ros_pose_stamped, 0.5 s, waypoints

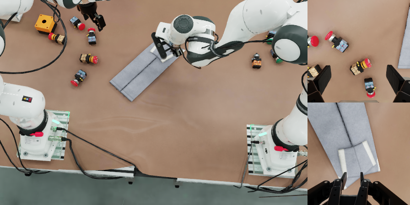R 417 -39 75, 31 9 -95, 83 47 31, 36. L 437 318 193, -2 0 -100, -63 -78 1, 89. Camera -303 15 1217, 35 1 -94, 6 -100 1
right_pose: {position: {x: 0.4170, y: -0.0385, z: 0.0750}, orientation: {x: 0.502, y: 0.850, z: 0.117, w: 0.112}}
right_gripper: {position: 0.0361}
left_pose: {position: {x: 0.4367, y: 0.3178, z: 0.1935}, orientation: {x: 0.943, y: -0.334, z: -0.008, w: 0.005}}
left_gripper: {position: 0.0890}

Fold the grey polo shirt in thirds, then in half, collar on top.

right_pose: {position: {x: 0.4313, y: -0.0705, z: 0.0727}, orientation: {x: 0.678, y: 0.728, z: 0.101, w: 0.032}}
right_gripper: {position: 0.0364}
left_pose: {position: {x: 0.4287, y: 0.3307, z: 0.2007}, orientation: {x: 0.945, y: -0.326, z: 0.000, w: -0.001}}
left_gripper: {position: 0.0892}
